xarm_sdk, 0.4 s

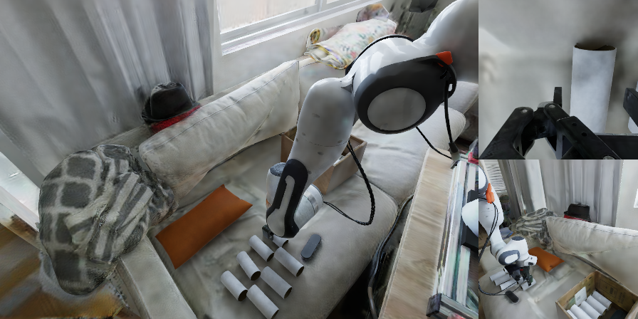R 473 127 222, -5 4 -100, 17 98 3, 65. Camera 275 543 1071, 47 -54 -70, -79 -61 -6
arm.set_servo_cartesian([472.9, 126.8, 221.7, 178.2, -2.9, 170.2])
arm.set_gripper_position(627)

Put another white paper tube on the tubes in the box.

arm.set_servo_cartesian([478.4, 130.2, 187.8, 178.2, -2.9, 169.8])
arm.set_gripper_position(247)
